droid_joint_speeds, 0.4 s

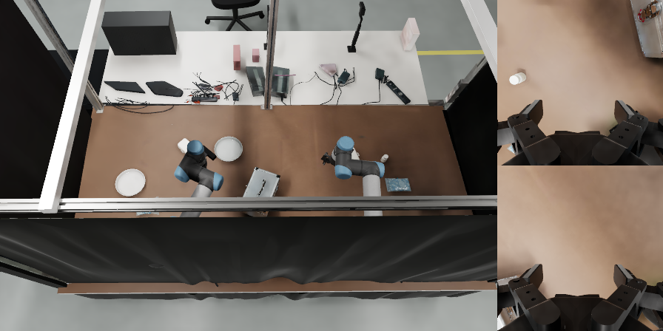R joints -187 -109 114 -97 -88 29, 374 -304 297, 4 2 -100, -59 -81 -4, 85. L joints -205 -117 116 -89 -90 17, 329 397 314, 0 -1 -100, -66 -75 0, 85. Camera -493 146 2055, 45 0 -89, 1 -100 0

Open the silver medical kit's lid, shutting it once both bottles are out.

[0.57, 0.24, -0.06, -0.32, 0.06, 0.39, 0.00, 0.00, 0.00, 0.00, 0.00, 0.00, 0.00, 0.00]
